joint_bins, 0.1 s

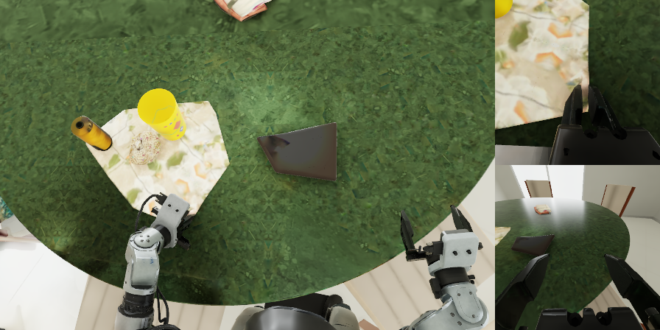R joints -27 -8 -32 -50 -24 72 67, 308 -204 160, 93 27 -26, 27 -96 -2, 82. L joints 0 51 24 -22 -19 61 -44, 243 281 12, 57 -23 -79, -38 -92 -1, 9. Camera 145 24 866, 27 16 -95, 19 -97 -11

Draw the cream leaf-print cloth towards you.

128 128 128 128 128 128 128 255 130 124 130 120 127 133 132 0
